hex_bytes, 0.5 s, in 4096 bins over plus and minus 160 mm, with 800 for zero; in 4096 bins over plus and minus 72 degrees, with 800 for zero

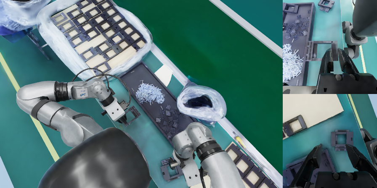R 151 601 -85, 14 88 -45, -96 1 -28, 61. L -76 591 83, 45 71 -54, -78 1 -63, 16. Camera 663, 0 95 31, 100 0 0

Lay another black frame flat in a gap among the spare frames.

80080080080080080039C6EC3755A7B0B73F83AFFF
